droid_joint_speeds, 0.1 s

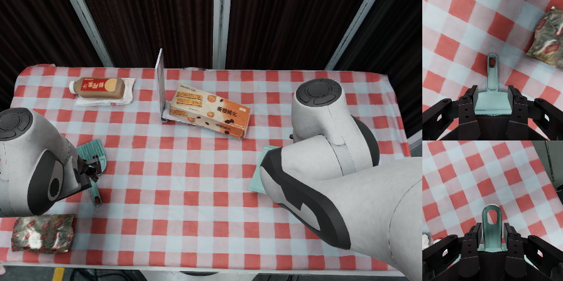R joints -6 0 5 -147 -23 137 84, 409 -303 129, -13 -27 -95, -93 38 2, 33. L joints -5 2 8 -158 -1 159 112, 390 272 78, -1 0 -100, -46 89 0, 44. Camera 176 -57 872, 40 1 -92, 4 -100 1

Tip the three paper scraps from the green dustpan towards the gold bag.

[0.11, -0.09, 0.07, -0.27, 0.22, 0.31, -0.27, 1.00, 0.00, 0.00, 0.00, 0.00, 0.00, 0.00, 0.00, 0.48]
